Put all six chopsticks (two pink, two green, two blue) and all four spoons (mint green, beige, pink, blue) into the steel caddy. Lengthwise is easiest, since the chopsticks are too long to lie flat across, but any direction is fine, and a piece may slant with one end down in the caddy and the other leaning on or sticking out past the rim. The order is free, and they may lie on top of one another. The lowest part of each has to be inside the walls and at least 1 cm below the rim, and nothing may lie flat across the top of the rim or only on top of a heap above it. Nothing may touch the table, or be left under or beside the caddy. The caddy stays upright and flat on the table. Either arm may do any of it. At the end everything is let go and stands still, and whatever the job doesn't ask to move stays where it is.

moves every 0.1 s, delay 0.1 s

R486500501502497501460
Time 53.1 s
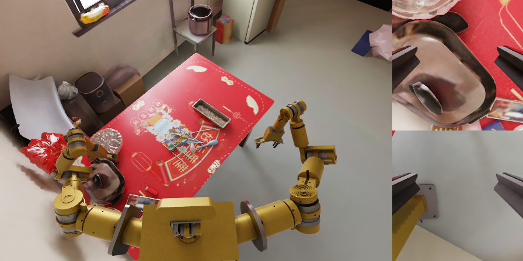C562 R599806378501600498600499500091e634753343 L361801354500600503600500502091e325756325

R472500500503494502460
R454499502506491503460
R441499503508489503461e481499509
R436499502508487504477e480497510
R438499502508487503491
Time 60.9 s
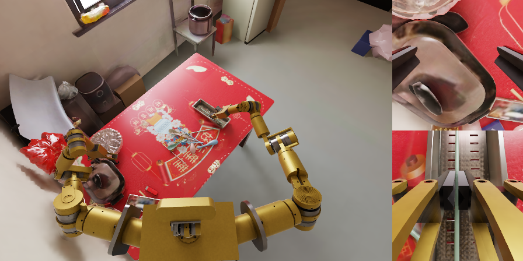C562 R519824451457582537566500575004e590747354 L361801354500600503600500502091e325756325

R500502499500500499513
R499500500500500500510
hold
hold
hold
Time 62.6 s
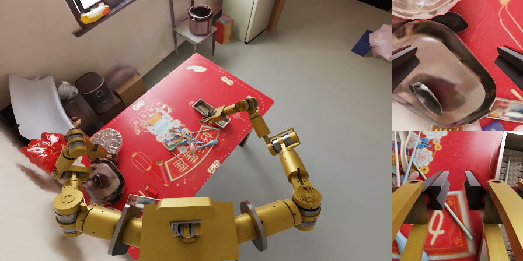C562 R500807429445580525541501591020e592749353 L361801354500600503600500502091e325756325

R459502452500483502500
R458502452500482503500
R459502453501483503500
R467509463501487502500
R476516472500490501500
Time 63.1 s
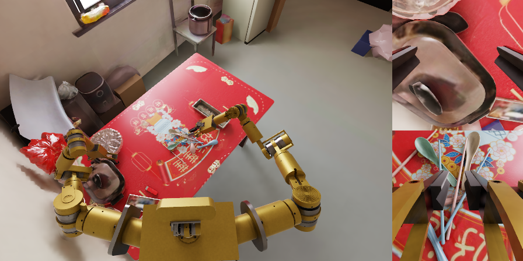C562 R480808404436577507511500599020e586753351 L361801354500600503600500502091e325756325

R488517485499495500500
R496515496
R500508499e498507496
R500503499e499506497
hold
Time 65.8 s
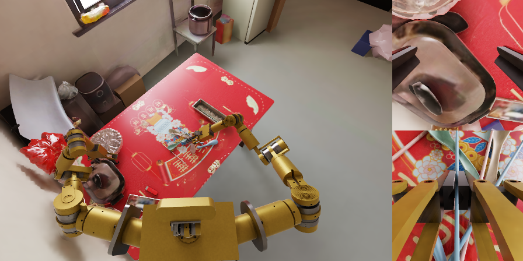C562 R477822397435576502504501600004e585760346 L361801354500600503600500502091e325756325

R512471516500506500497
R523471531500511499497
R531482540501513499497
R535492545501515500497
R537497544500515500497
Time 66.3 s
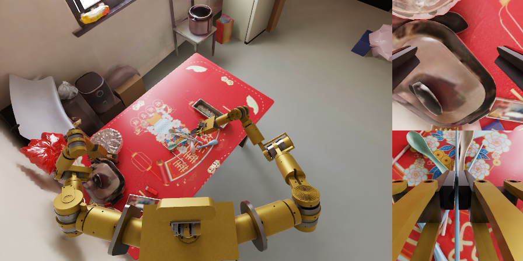C562 R486811410437577513520500598004e589756350 L361801354500600503600500502091e325756325

R537498543500515499497
R537497544500515499497
R536496544501515500497
R536496544500516500497
R537497543500516499497
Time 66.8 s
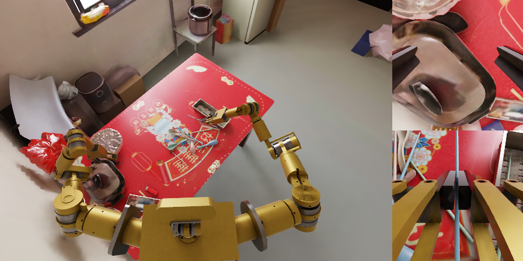C562 R505810434444577530548500588004e596754351 L361801354500600503600500502091e325756325

R533499540500514500497
R530502536500512500497
R518509521500508500497
R505515507
R501511501
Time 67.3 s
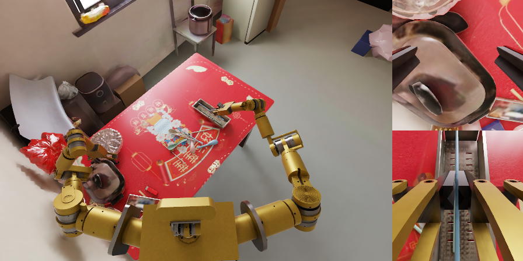C562 R519812452452577542565499576004e596750353 L361801354500600503600500502091e325756325

R500504499
hold
hold
R497512501
R495524502
R497523500
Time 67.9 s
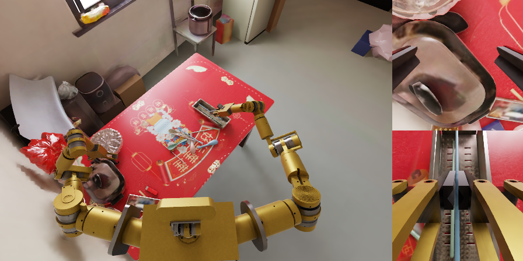C562 R519817452452577542566499576004e595752352 L361801354500600503600500502091e325756325

R499518498
R499510499499501500514
R499504499499501500513
R499499500500500500510
hold
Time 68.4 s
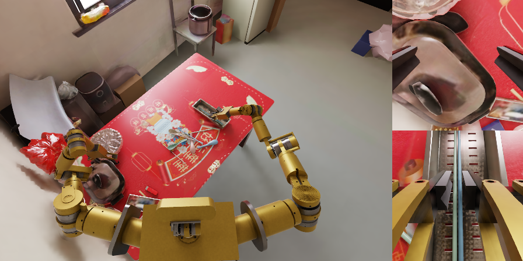C562 R518824452453578541566500575014e593754351 L361801354500600503600500502091e325756325

hold
hold
hold
hold
hold
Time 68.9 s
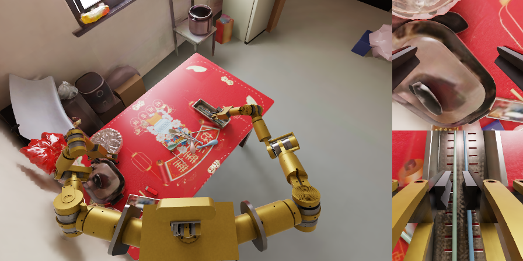C562 R518824452453578541566500575015e593754352 L361801354500600503600500502091e325756325

hold
R500494500
R500488500
R500479501
R500473501
R494469487500499497507
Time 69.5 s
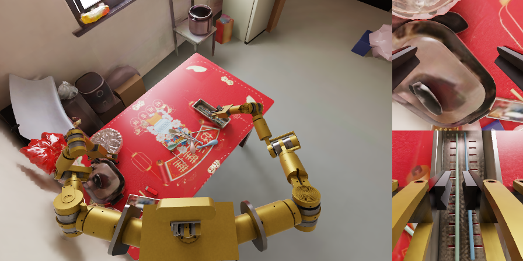C562 R518818451452578541566501575015e594752352 L361801354500600503600500502091e325756325

R488468472499499494507
R480481457499498491505
R473493447498497490500
R470498442498496489500
R472499441498496489500
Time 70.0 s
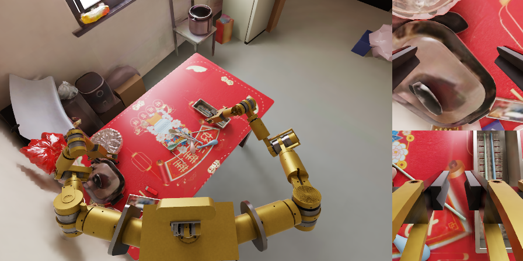C562 R511809430464586537565495576020e592750353 L361801354500600503600500502091e325756325

R469499440497496489500
R470500441497497489500
R473505452498497492500
R478512464498497494500
R488516480499498497500
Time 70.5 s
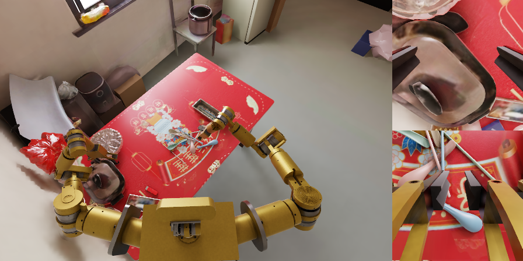C562 R498811402479593531559486579020e578749351 L361801354500600503600500502091e325756325

R495515494
R500510498
R501503499
hold
hold
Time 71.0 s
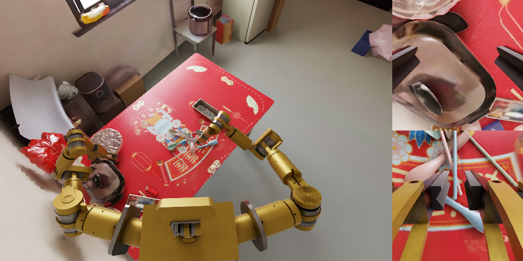C562 R496815399480593531558486580020e575751349 L361801354500600503600500502091e325756325

hold
R501509500
R501517500
R502518499
R502516499
R501511500
R501508499
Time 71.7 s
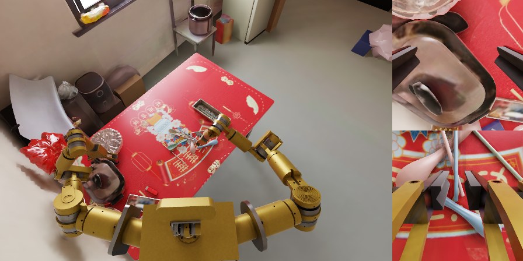C562 R496822399480593531558486580020e576754348 L361801354500600503600500502091e325756325

R500504499
hold
hold
hold
R500500500499500501479
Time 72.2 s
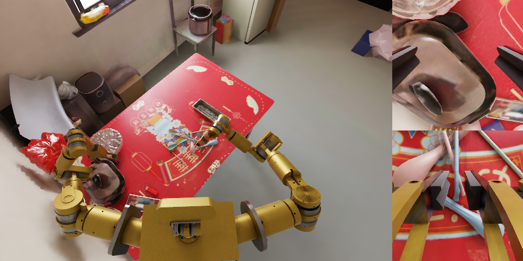C562 R497823399480593531559486580020e576755347 L361801354500600503600500502091e325756325

R500501500499500500479
R501500501500500500490
R500499500500500500495
R500501500500500500495
R499500500500500500495
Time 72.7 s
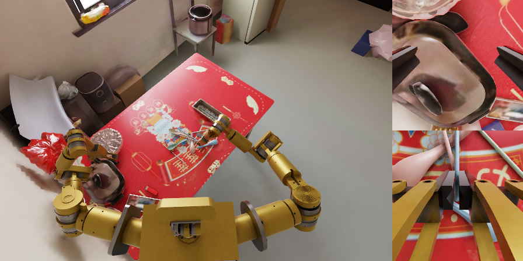C562 R497824399480593531559486580005e576755347 L361801354500600503600500502091e325756325

hold
hold
hold
hold
hold
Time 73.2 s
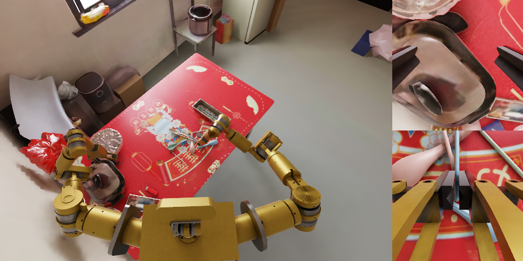C562 R497824399480593531559486580005e576755347 L361801354500600503600500502091e325756325

R500488500
R500475500
R509466512500501502495
R519463522499501503495
R531477535499502503495
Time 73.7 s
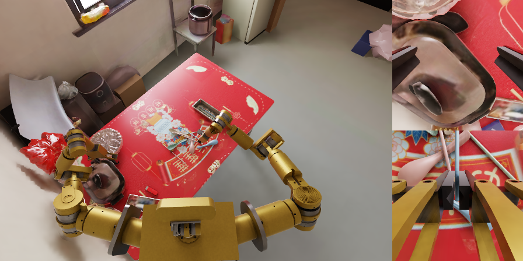C562 R499814401479593529559488580005e578751350 L361801354500600503600500502091e325756325

R538491542499503503495
R543498542498504503495
R543499543498504504495
R543499542497504504495
R543500541497504503495
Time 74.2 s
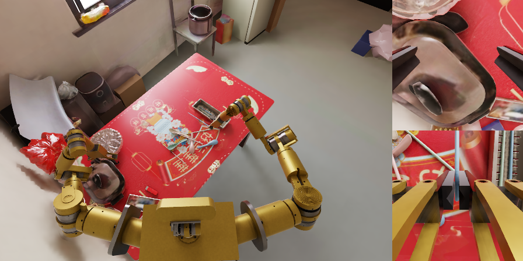C562 R520810424474593526562495578005e590744355 L361801354500600503600500502091e325756325

R539502539498504503495
R536504535498504503495
R521510520498502502495
R508517507
R501511501
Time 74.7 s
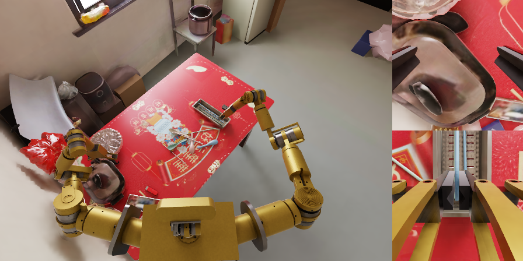C562 R534813439471592525566500576005e593738357 L361801354500600503600500502091e325756325

R500503499
hold
hold
R500513499
R500525499
R500525498
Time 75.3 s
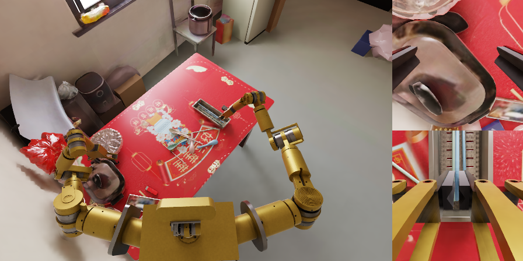C562 R533817440471592526566500575005e593740357 L361801354500600503600500502091e325756325

R500519498
R500509499500500500514
R500503499500500500511
R500501500500500500509
hold
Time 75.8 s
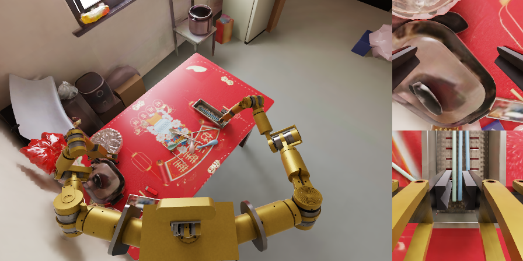C562 R533824439471592525565500576014e593743356 L361801354500600503600500502091e325756325

hold
hold
hold
hold
hold
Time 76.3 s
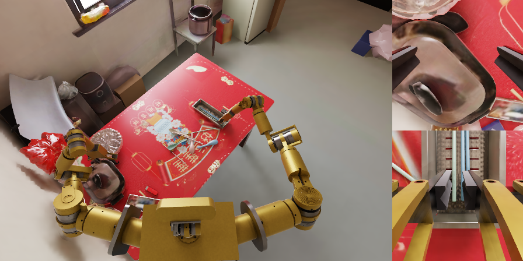C562 R533824439471592525566500576015e593743356 L361801354500600503600500502091e325756325

R500493500
R500487500
R500479500
R500472501
R488469495502498502507
R475467489503496504507
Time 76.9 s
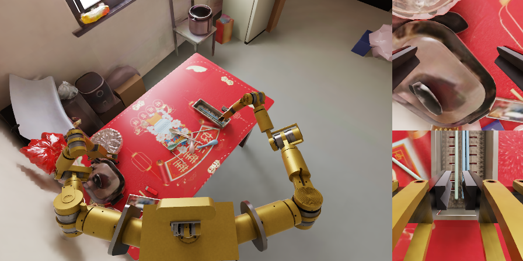C562 R531812438469592525565501576017e594742356 L361801354500600503600500502091e325756325

R463483480504494505505
R452496473505492507500
R448503469506491508500
R449505468505491508500
R449506467505491508500
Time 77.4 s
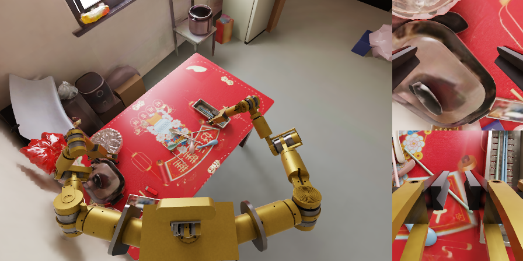C562 R510806426455585528555501584020e595750353 L361801354500600503600500502091e325756325

R448504468505492508500
R449505468504491508500
R449505468504491508500
R461512475503494506500
R472519481502496504500
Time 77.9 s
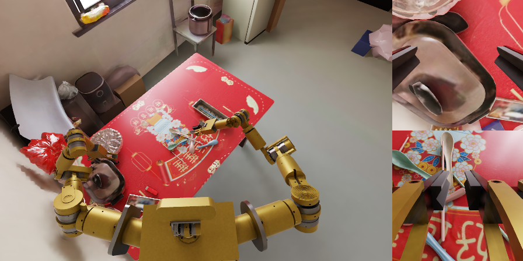C562 R483808411439574528542500591020e592762346 L361801354500600503600500502091e325756325

R487519489
R497517495
R500509499
R500503499
hold
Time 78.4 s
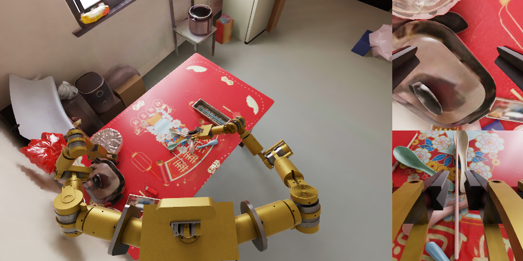C562 R478815407436572527539500592020e591767342 L361801354500600503600500502091e325756325

hold
R500510499
R501520499
R501522498
R501520499
R500514499
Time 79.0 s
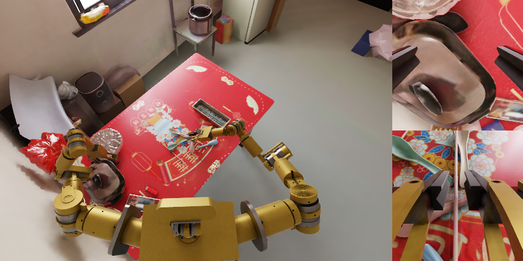C562 R478821407436572527539500592020e591770340 L361801354500600503600500502091e325756325

R500509499
R500504499
hold
hold
hold
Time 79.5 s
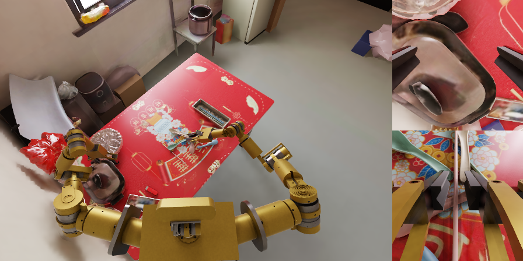C562 R478825407436572527539500592020e591771339 L361801354500600503600500502091e325756325

R500501500500500500479
R500501500500500500479
R500500500500499500490
hold
hold
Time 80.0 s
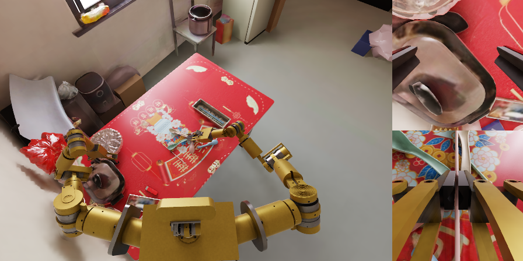C562 R478825407436572527539500592004e591771339 L361801354500600503600500502091e325756325

hold
R500486499
R500471500
R511462514501502500497
R522458527501505499497
R533474539500507498497
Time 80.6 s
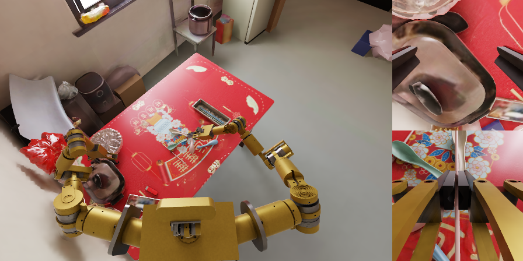C562 R481815409437573527541501591004e592767343 L361801354500600503600500502091e325756325

R540489546500508499497
R544496547499510499497
R544498547499510498497
R543497547499509498497
R543496547499509498497
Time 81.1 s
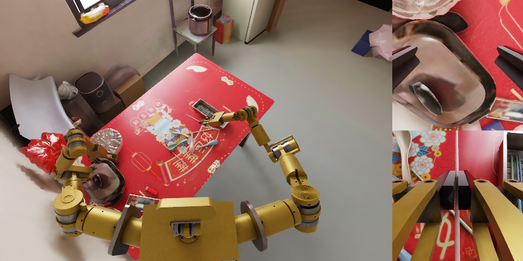C562 R502810432445575536555501584004e596758349 L361801354500600503600500502091e325756325

R541497544500508499497
R538499542500508499497
R524509526499505499497
R508515510
R501510502
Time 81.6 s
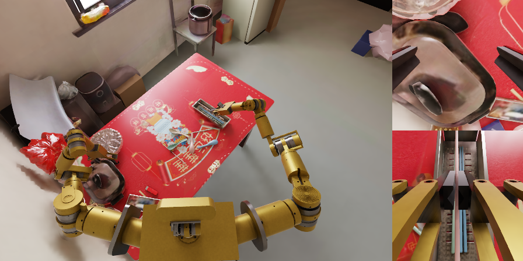C562 R519811452452577542565499576004e596751353 L361801354500600503600500502091e325756325

R500504499
hold
hold
R500512500500502500497
R500525500
R499525498
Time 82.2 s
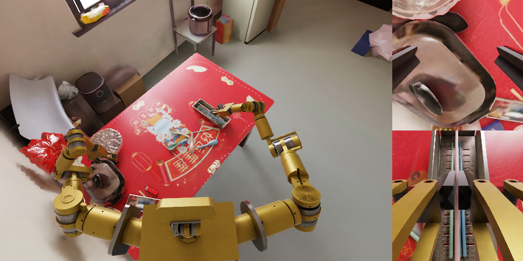C562 R519816453452577543566499575004e595752352 L361801354500600503600500502091e325756325

R500520497
R500510499499501501514
R500503499499501500513
R499500500500500500510
hold
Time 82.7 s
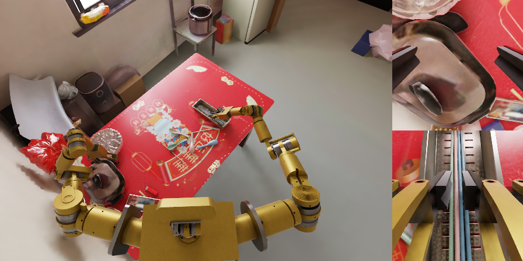C562 R520824452453577542567500574014e595755351 L361801354500600503600500502091e325756325

hold
hold
hold
hold
R500494500
R500488500
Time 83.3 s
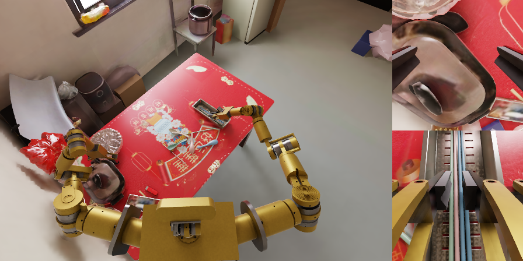C562 R519823452452577542567501575015e595755351 L361801354500600503600500502091e325756325

R501480501
R501473501
R493469491500505499516
R485468480499510499516
R475482466499515498510
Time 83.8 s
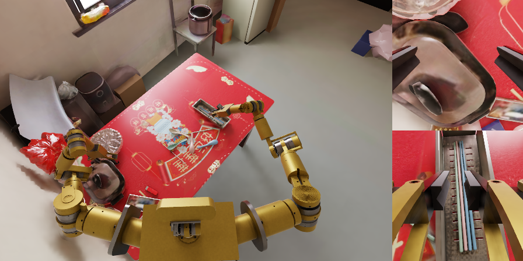C562 R518811449455578544572502570024e595753352 L361801354500600503600500502091e325756325

R467495456498520498500
R461500451499519498500
R458501449498519499500
R456500449497519499500
R455498449497519499500
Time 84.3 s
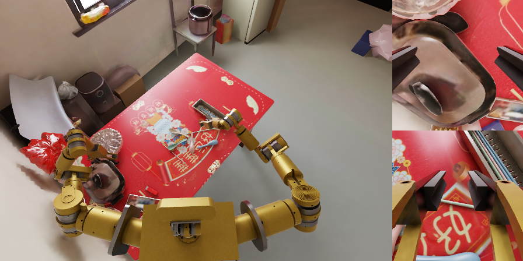C562 R502809423481582554595501532029e577757345 L361801354500600503600500502091e325756325

R457499449497520499500
R457499449497519499500
R463506459498513499500
R473513471498508500500
R486515484498504500500
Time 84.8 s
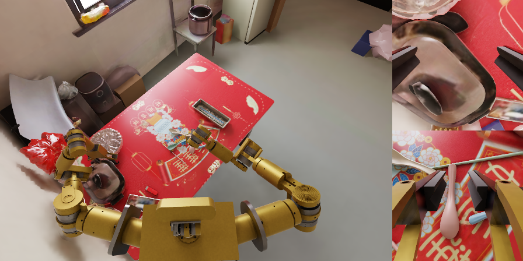C562 R487811403499584553600500502029e550753334 L361801354500600503600500502091e325756325

R494514493
R500509498e504500503
R501503500e505498505
R501499502
hold
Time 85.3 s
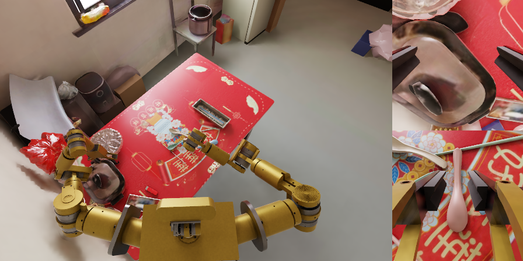C562 R484816400500585552600500500029e547753332 L361801354500600503600500502091e325756325

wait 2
R500510502
R500520504
R501522502
R501520499
R501514499
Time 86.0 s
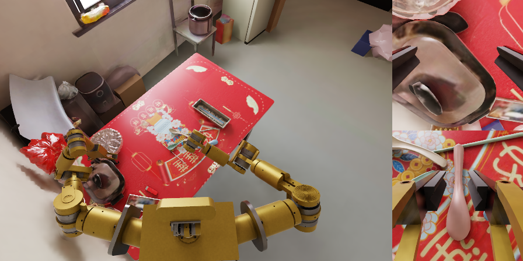C562 R484823401500585553600500500029e548754332 L361801354500600503600500502091e325756325

R501510499e506502503
R500505500e505500504
R502501501
R500500500
hold
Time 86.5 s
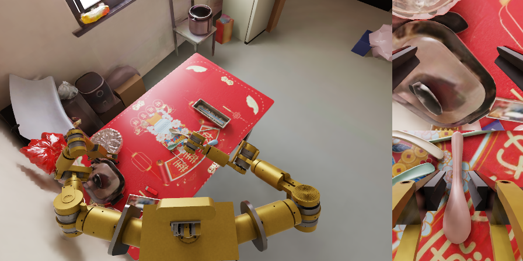C562 R484827401500585552600500500029e549755332 L361801354500600503600500502091e325756325

hold
R500500500501500501470
R500500500501500501470
R500501500500500500482
R501501500500500500487
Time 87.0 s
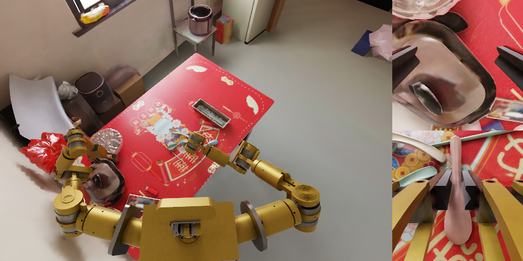C562 R484826401499585553600501500014e549755332 L361801354500600503600500502091e325756325

R500500499500500500487
R500500500500500500487
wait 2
R500486500
R500471500
R511462513501494500490
R521458526501489501490
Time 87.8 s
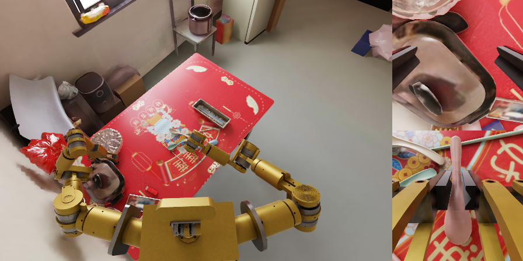C562 R485819401499585552600500502014e551754334 L361801354500600503600500502091e325756325

R536474540501486501490
R545490549502483500490
R550497550501483500490
R552498549501484500490
R553497550501484500490
